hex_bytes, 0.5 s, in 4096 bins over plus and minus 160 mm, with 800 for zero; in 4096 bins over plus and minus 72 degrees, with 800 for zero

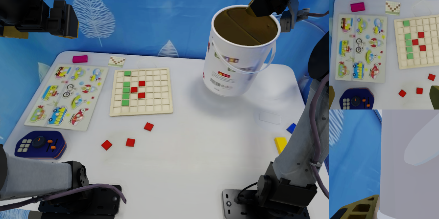R 232 296 526, -56 74 37, -48 7 -87, 8. L -249 247 359, 2 89 46, 100 -1 -4, 94. Camera 554, -1 83 55, 100 1 0

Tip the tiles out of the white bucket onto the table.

63D95C6679348096B8FB5800800800800800800000
